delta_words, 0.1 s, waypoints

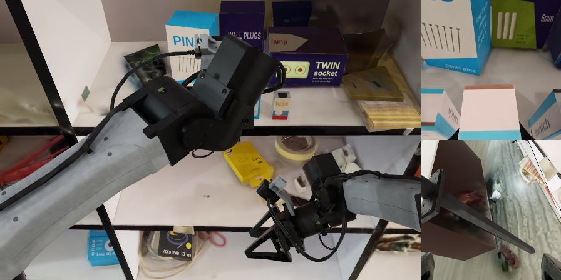R 66 631 344, -89 44 -13, 17 58 80, 84. L 2 368 465, 1 46 89, 100 -2 -1, 19. Camera 728, -2 71 70, 100 3 0

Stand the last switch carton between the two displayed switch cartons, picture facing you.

R left 1 away 2 ccw 1 L right 5 down 14 away 6 tipnear 2 cw 2 tipleft 1 close 19
